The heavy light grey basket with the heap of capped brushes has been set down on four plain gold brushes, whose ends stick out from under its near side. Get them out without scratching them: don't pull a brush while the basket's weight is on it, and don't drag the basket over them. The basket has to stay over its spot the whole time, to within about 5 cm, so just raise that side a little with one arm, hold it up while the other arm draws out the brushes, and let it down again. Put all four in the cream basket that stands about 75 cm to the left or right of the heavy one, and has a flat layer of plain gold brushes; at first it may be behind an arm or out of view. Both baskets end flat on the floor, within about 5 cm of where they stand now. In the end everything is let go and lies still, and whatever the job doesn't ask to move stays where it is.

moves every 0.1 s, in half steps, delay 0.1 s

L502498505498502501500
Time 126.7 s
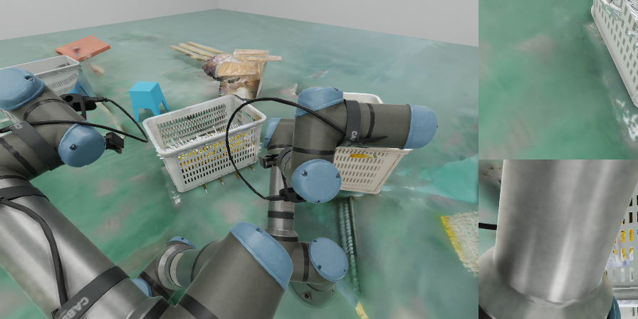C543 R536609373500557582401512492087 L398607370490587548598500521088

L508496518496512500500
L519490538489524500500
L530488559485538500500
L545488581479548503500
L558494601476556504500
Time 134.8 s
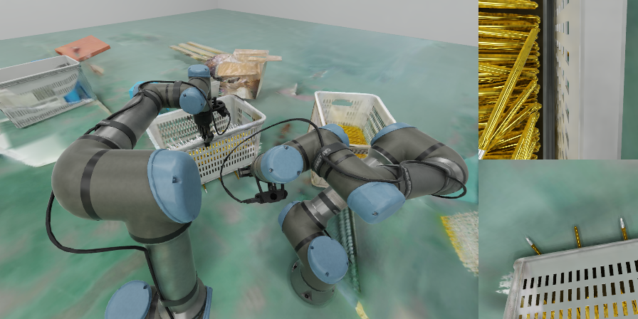C543 R516629374490576564402504479072 L466643426500600499550499414011

L494488511
L495488509497500497490
L495490509
L495490509
L495490509499500498490
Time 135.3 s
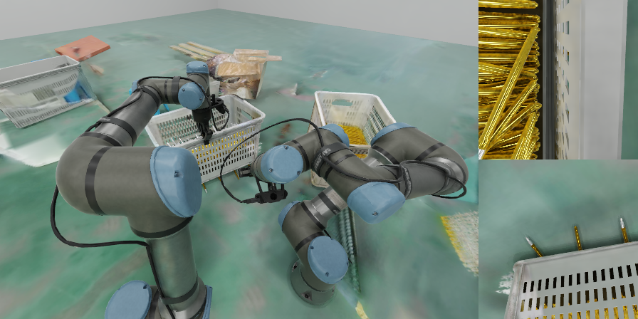C543 R516629374490576564402504479072 L465642428501600497550497414011

L495490509498500496490
L497492508
L497492508
L496492506497500499490
L497492508
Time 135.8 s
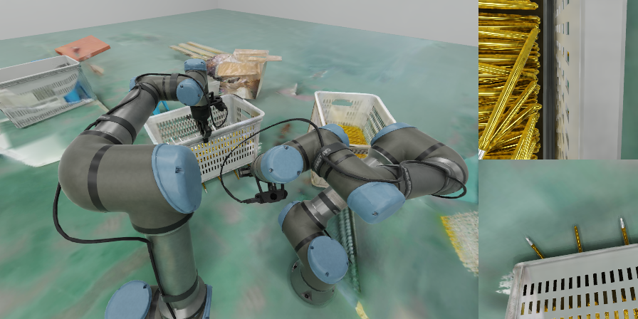C543 R516629374490576564402504479072 L465640429503600495550495414010

L496494506
L498496505
L496494506
L496494506499500498490
L496494506
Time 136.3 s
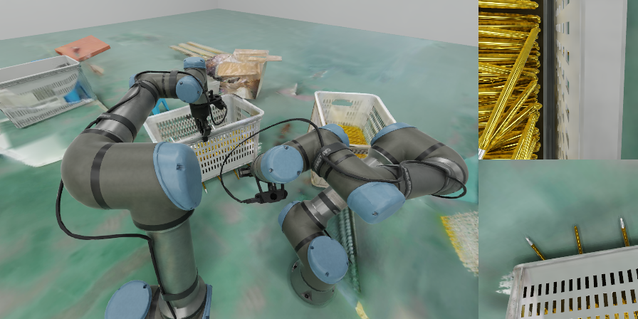C543 R516629374490576564402504479072 L464639430503600494550494414010

L498496505
L498496505
L496494506
L496494506497500499490
L496494506
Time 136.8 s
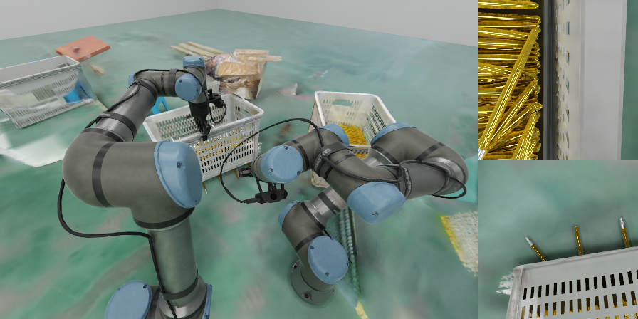C543 R516629374490576564402504479072 L464638430504600493550493414010

L498496505
L498496505
L498498505
L497498503
hold
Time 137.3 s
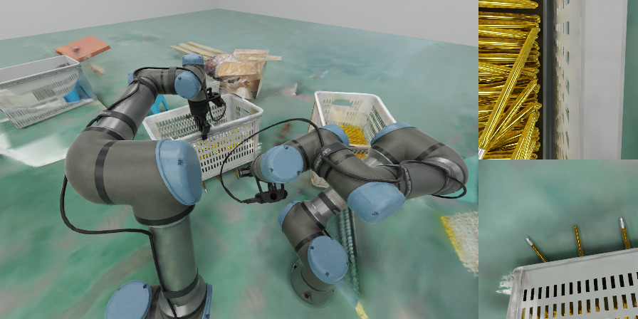C543 R516629374490576564402504479072 L463638431504600492550491414011

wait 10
R497500499
R491504495497500497500
R483512490492500492500
R475520487488500488500
R464526488485500487500
R452532491483498486500
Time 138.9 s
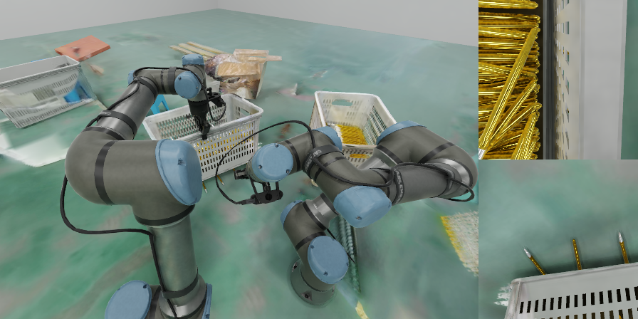C543 R513632372493580560403508479072 L463638431504600492550491414011

R442540497481496487500
R433550508478494486500
R427558519475492489500
R423564534476490491500
R421568548476488495500
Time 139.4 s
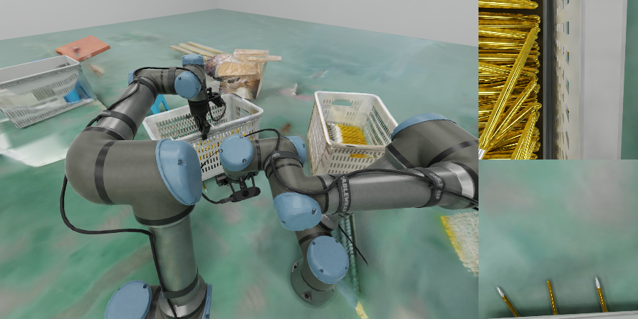C543 R499643373500589546405514472072 L463638431504600492550491414011

R425574564479488498500
R431578576481486502500
R441578585485484505500
R453578591485482506500
R464574592488484507500
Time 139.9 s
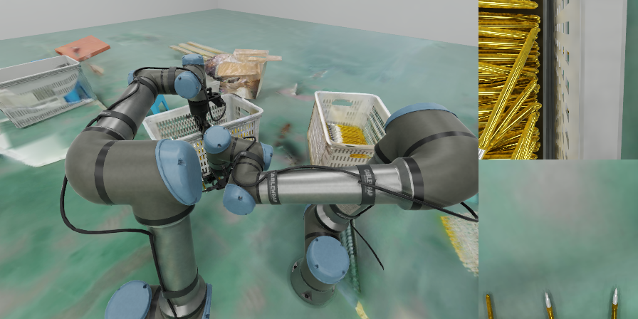C543 R483660389495595531409508460072 L463638431504600492550491414011

R477570591492486508500
R484560583496488506500
R491550569498488505500
R497538552498490505500
R499522531500494504500
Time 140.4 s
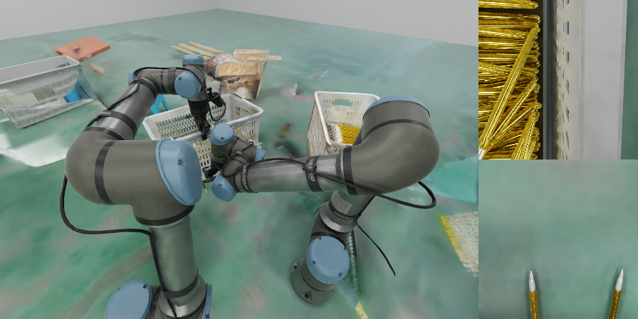C543 R479674408487596526413502450072 L463638431504600492550491414011

R500510515
R502506504
hold
hold
hold
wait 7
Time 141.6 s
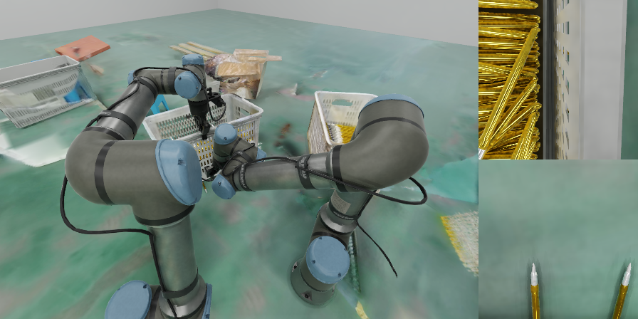C543 R479676411485596525414500449072 L463638431504600492550491414011

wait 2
R474520505503504501500
R422568512508514503500
R378610517514522507500
R390606509512520508500
R443556504507510506500
R483514501
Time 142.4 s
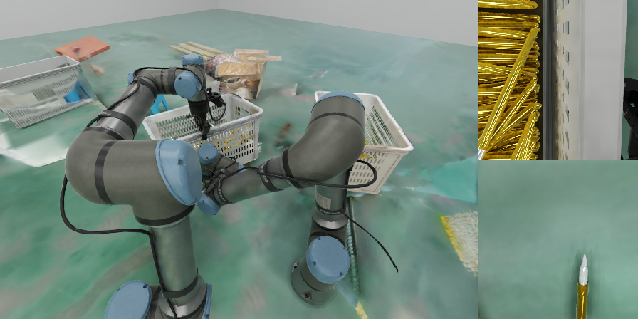C543 R461693413485593533409500459072 L463638431504600492550491414011

R496496502
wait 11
R498510505
R495522509
R495522509
R495524509
R494524511
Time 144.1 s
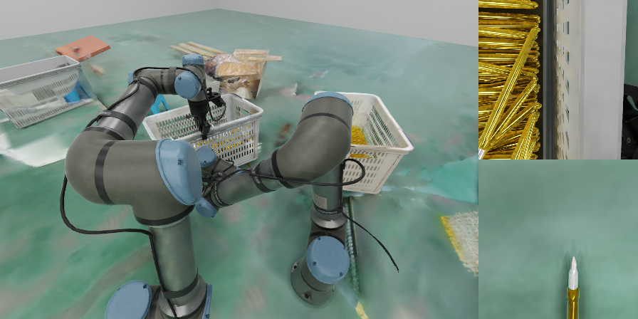C543 R459696414484593534409500459072 L463638431504600492550491414011

R496524511
R496522511
R496526511
R495524509
R495524509
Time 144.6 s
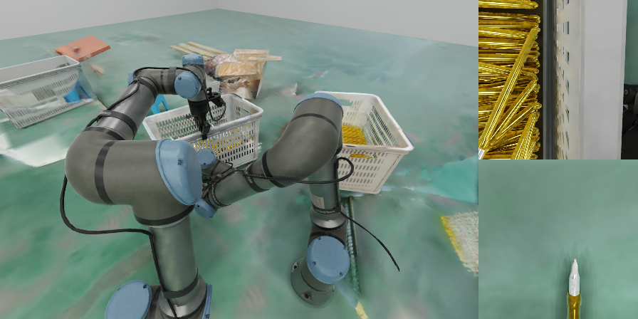C543 R458701417484593534409500459072 L463638431504600492550491414011

R496526511
R496524511
R497520508
R496518506500498500500
R498522505
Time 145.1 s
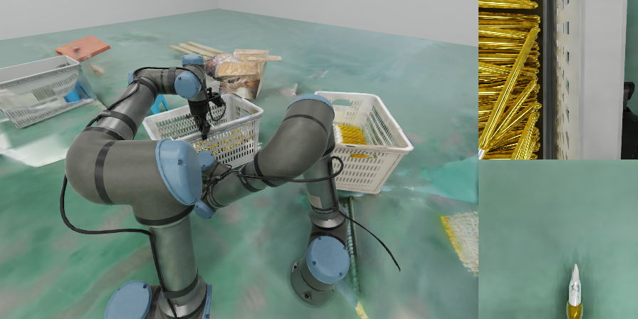C543 R457705419484593534409500459072 L463638431504600492550491414011

R498518505
R500514504
R500510504
R500508500499500498492
R502504499499500498492
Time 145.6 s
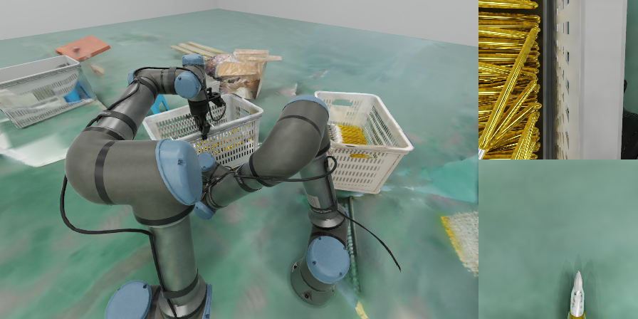C543 R457708420484593534409500458072 L463638431504600492550491414011

R501504497499500498488
R502504499500500500495
R502502499500500500491
R504502498500500500495
R503504497500500500489
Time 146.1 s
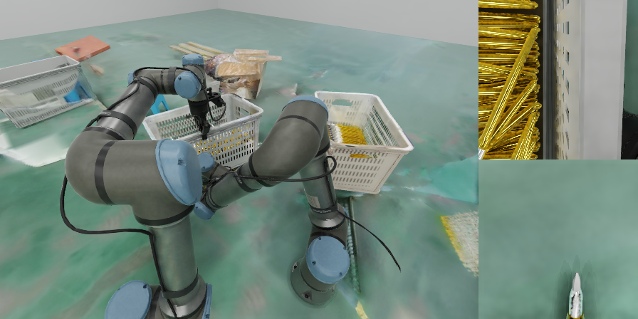C543 R457708420484593534409500458057 L463638431504600492550491414011

R503504497500500500493
R501502497500500500487
R504502498500500500492
R504502498500500500484
R503502497500500500490
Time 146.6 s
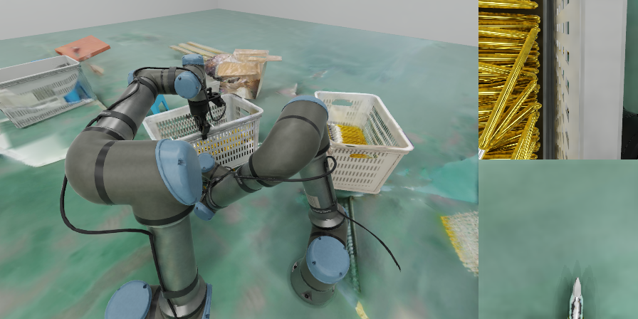C543 R457708419484593534409500458042 L463638431504600492550491414011

R501500497500500500478
R503502497500500500486
R504502498500500500467
R503502497499500498479
R503504497499500498480
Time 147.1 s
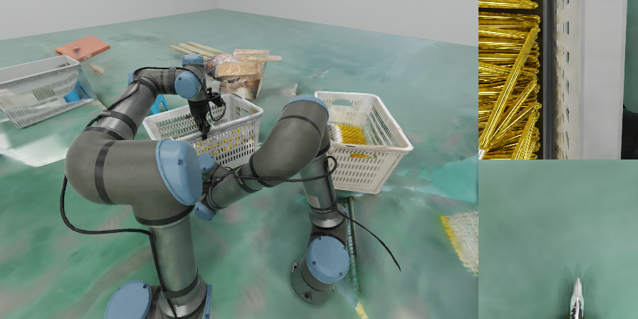C543 R457708419484593534409500458014 L463638431504600492550491414011

R502504495499500498491
R505500491500500500491
R509496485500500500491
R512492477
R512492473
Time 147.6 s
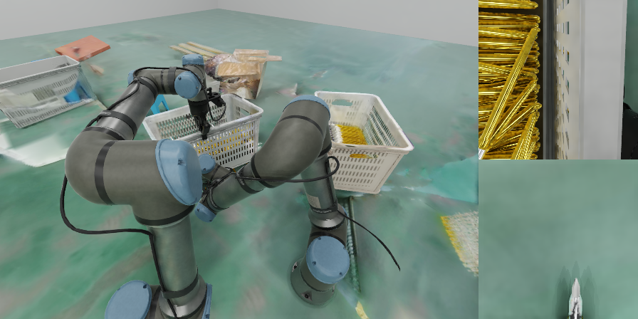C543 R458707417485593534409500458009 L463638431504600492550491414011

R514494472
R516496471
R516498471
R515500469
R511502475
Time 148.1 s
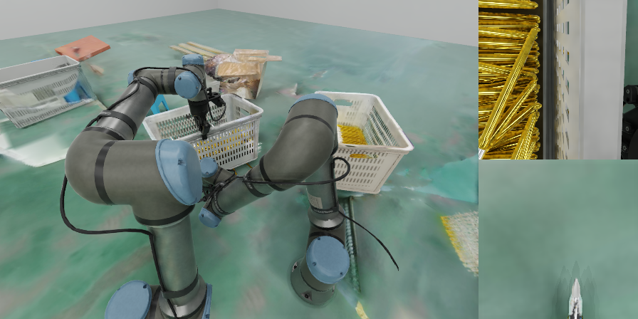C543 R461706411485593534409500458009 L463638431504600492550491414011

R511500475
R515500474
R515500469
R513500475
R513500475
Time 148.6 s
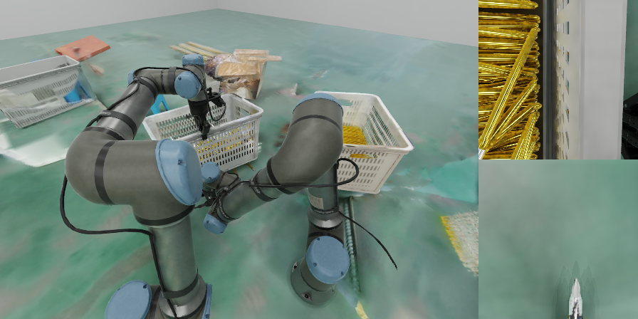C543 R464706405485593534409500458009 L463638431504600492550491414011

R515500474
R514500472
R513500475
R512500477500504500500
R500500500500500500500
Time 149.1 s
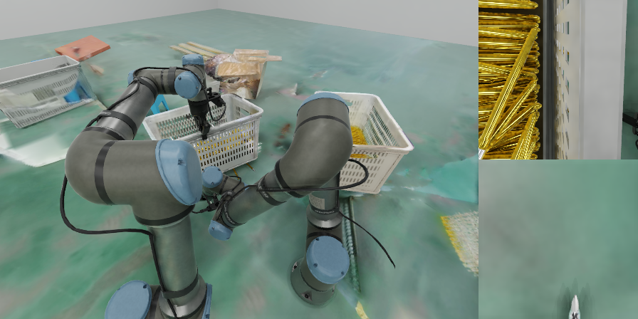C543 R466706399485593534409500459000 L463638431504600492550491414011

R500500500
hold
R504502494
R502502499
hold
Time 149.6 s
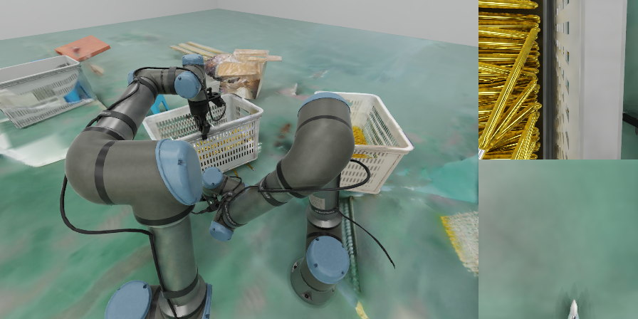C543 R466706398485593534409500458000 L463638431504600492550491414011

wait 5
R499492503500502500540
R498482505500502500540
R496476511500500500540
R493476514500500500540
R490478517500500500534
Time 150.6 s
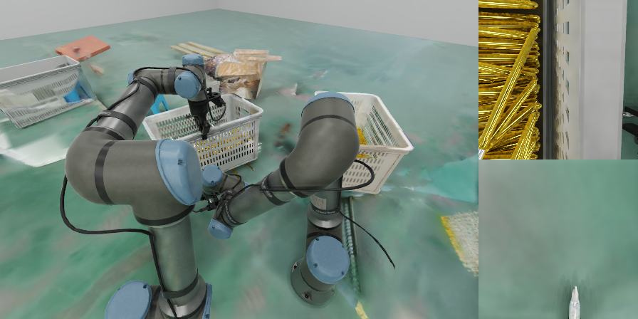C543 R466703399485593534409501459030 L463638431504600492550491414011

R489480520500500500522
R490482522500500500509
R490484522
R492488517
R495492513
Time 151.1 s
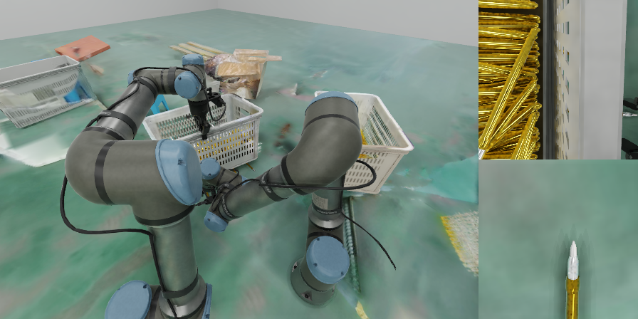C543 R464699404485593535409500459058 L463638431504600492550491414011

R497496508
R497498508
R497498508
R497498508
R498498505
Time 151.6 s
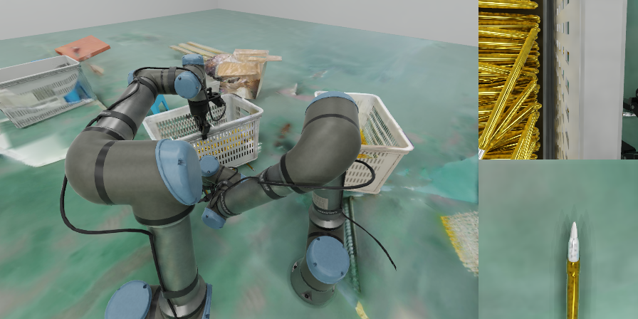C543 R463698406485593535409500459058 L463638431504600492550491414011

R497498503
R497498503
R498498505
R498500505
R498498505
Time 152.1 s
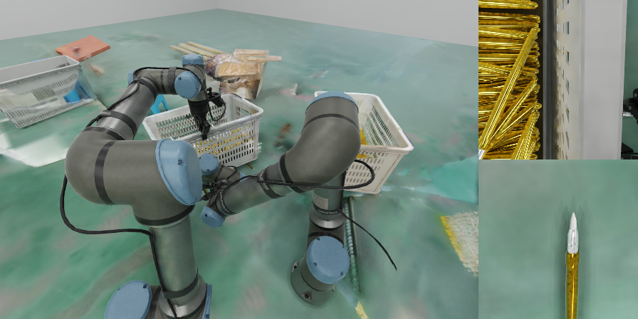C543 R463697407485593535409500459058 L463638431504600492550491414011

R498498505
R498498505
R498498505
R498498505
R498498505
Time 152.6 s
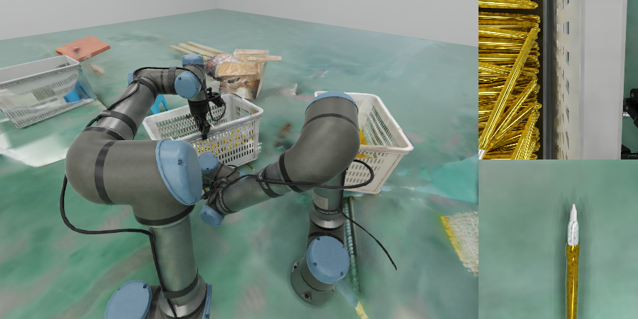C543 R462697408485593535409500459058 L463638431504600492550491414011

R497500503
hold
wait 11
R499510503
R498520505
R498520505
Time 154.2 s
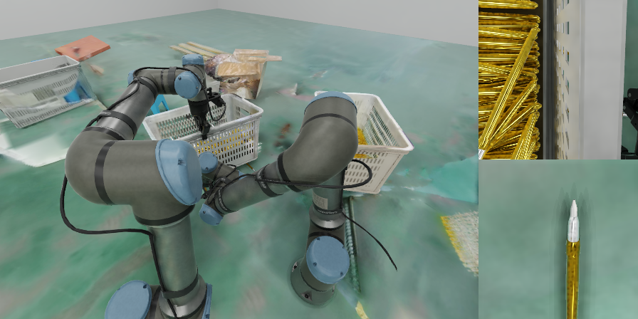C543 R462698408485593534409501459058 L463638431504600492550491414011

R500518504
R500516504
R500520504
R500514504
R499512503
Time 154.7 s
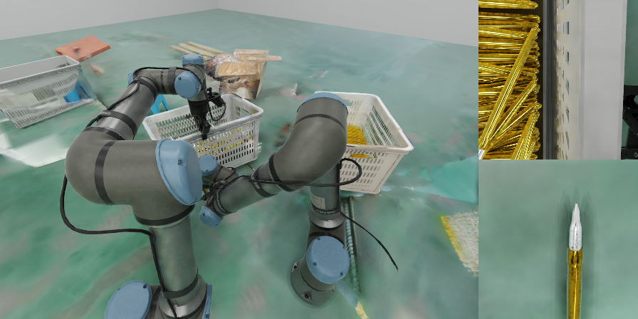C543 R461702410485593534409501459058 L463638431504600492550491414011

R499512503
R499514503
R500512504
R499510503
R499510503
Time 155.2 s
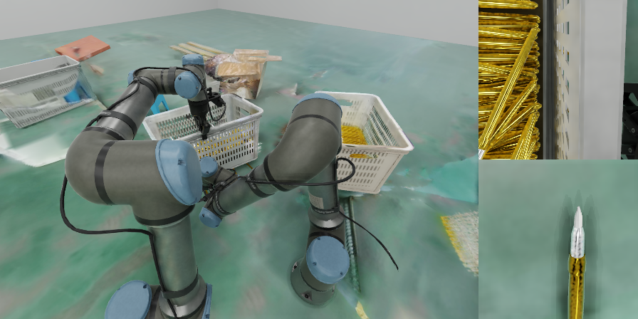C543 R461705410485593534409501459058 L463638431504600492550491414011

R499508503
R499508503
R499506503
R499506503
R499504503
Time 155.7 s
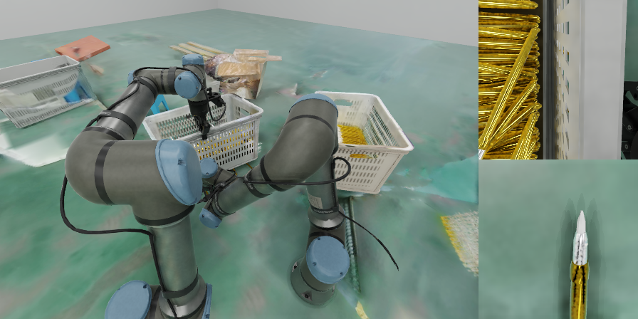C543 R461707411485593534409501459058 L463638431504600492550491414011

R496504502
R496504502
R498504501
R499504503
R499506503
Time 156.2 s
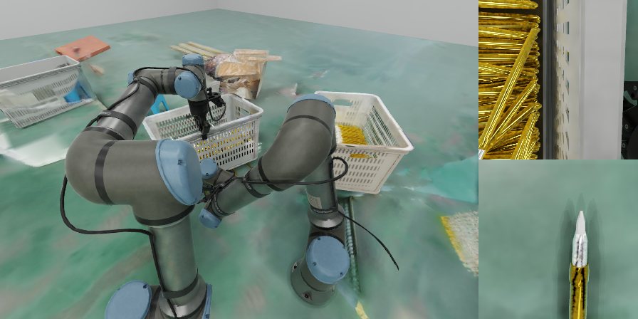C543 R461708411485593534409501459058 L463638431504600492550491414011

R499506503498502501489
R498504501498502501489
R498502501500500500489
R500502500500500500488
R500500500500500500489
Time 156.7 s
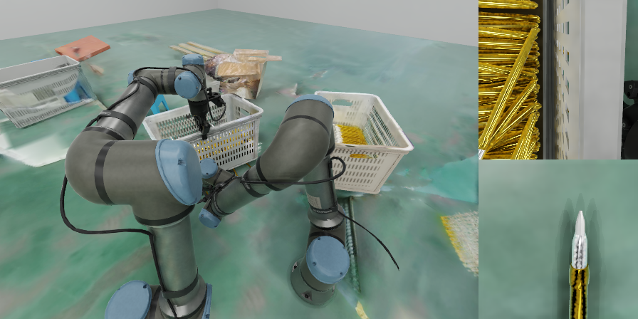C543 R461709412485593534409500460046 L463638431504600492550491414011

R501502497500500500475
R505498496500500500485
R504500494500500500464
R504500494500500500476
R503498497500500500478
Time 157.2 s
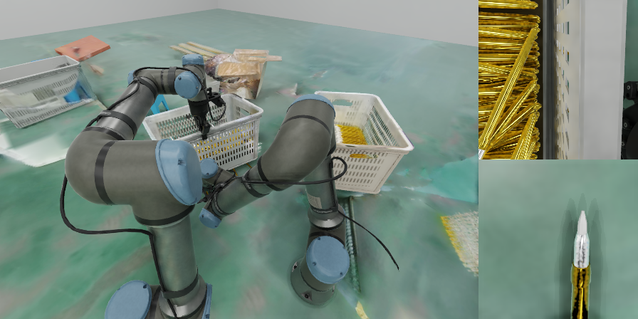C543 R461708411485593534408500460015 L463638431504600492550491414011

R501498497500500500492
R499498498500500500492
R499498498500500500492
hold
hold
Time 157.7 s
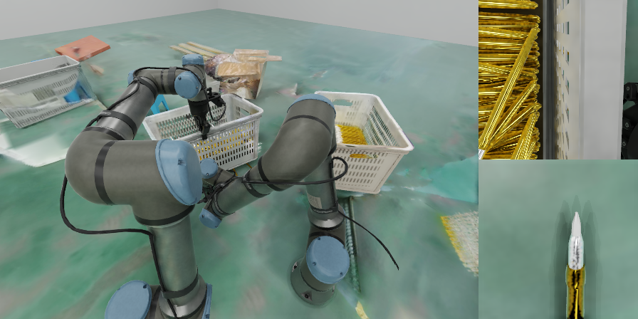C543 R461708411485593534408500460008 L463638431504600492550491414011

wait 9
R504496494
R506492489
R511490480
R511492475
R511492475
R510494478500504500492
R509496481500508500492
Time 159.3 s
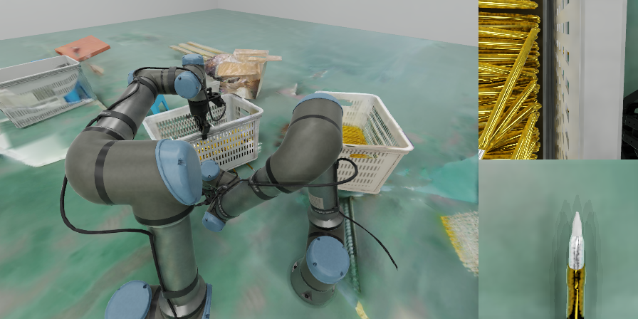C543 R463706406485593534408500460008 L463638431504600492550491414011

R509496481500510500492
R506498489500506500492
R507492486500508500492
R510486483500514500492
R508486483500512500492
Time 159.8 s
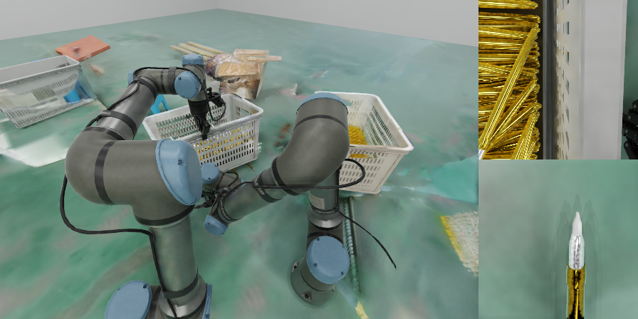C543 R465704403487593535406500466008 L463638431504600492550491414011

R509484485500512500492
R509482485500510500492
R510476483500512500492
R504486489500508500492
R502494495
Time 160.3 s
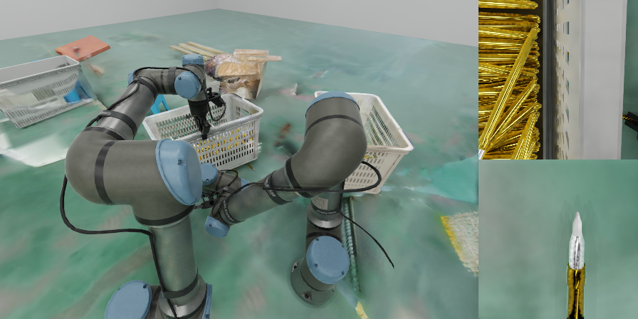C543 R467700399490593536403500475008 L463638431504600492550491414011

hold
hold
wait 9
R511490510499498498492
R548464534496498495492
R599426561491498495492
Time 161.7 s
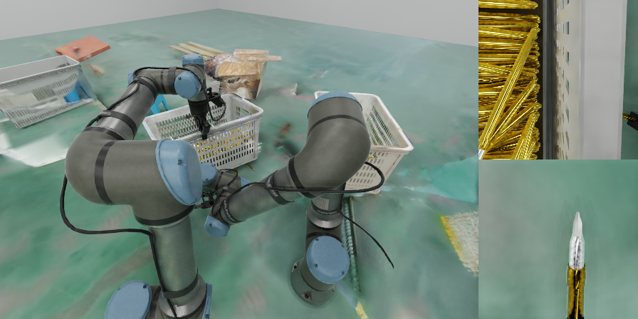C543 R469699400492593536403500476008 L463638431504600492550491414011

R653390574488498497492
R693370570486496498492
R715364551487496499492
R718370524487494501492
R698386498490494502492
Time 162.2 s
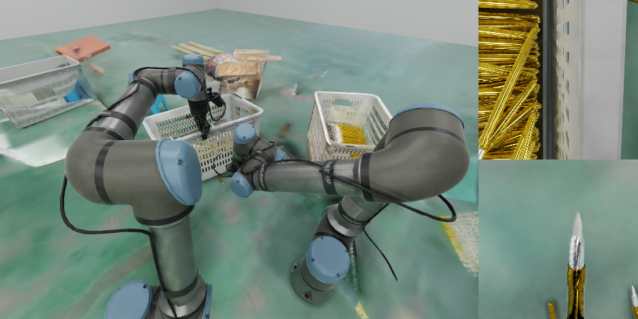C543 R507673413493596526404501473008 L463638431504600492550491414011

R660410482493496503492
R601444481
R546476491
R510494498
hold
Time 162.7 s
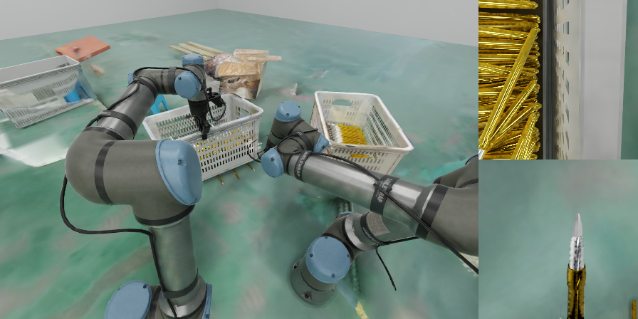C543 R534658411491597522404498471008 L463638431504600492550491414011

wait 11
R506494508
R524476533
R550448570
R585424602500504500492
R620406624
R660396635502506499492
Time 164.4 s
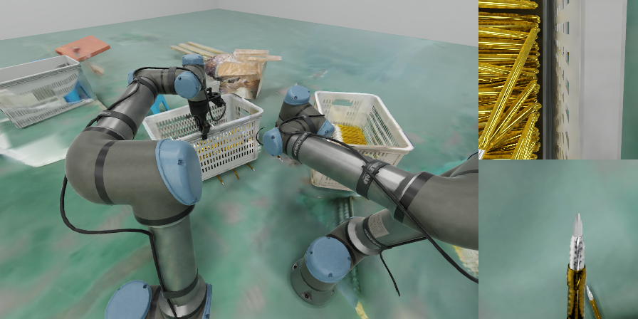C543 R545648425491597522404498472008 L463638431504600492550491414011

R696392632504506498492
R723396618505508498492
R739404595505506498492
R736416568505504496492
R716432542505504496492
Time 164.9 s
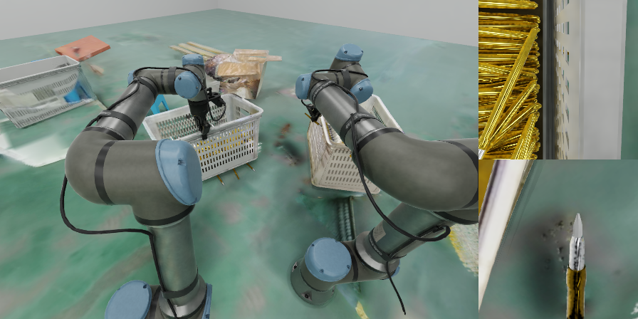C543 R591624451494596526403500477008 L463638431504600492550491414011

R672450522
R611470508
R551486501
R513498499
hold
